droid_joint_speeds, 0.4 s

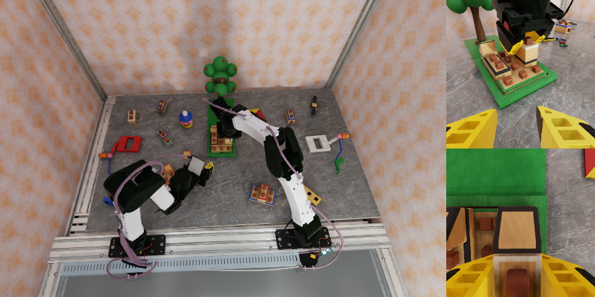R joints 33 131 110 -52 12 33, 448 -53 50, 35 -1 -94, -3 -100 0, 31. L joints -42 106 19 72 -12 -3, 302 50 64, 81 -53 -25, -55 -84 0, 37. Camera -175 4 956, 52 -3 -85, -5 -100 0

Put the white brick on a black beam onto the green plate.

[0.02, -0.15, 0.04, -0.13, 0.03, 0.00, 0.41, 0.00, 0.00, 0.00, 0.00, 0.00, 0.00, 0.60]
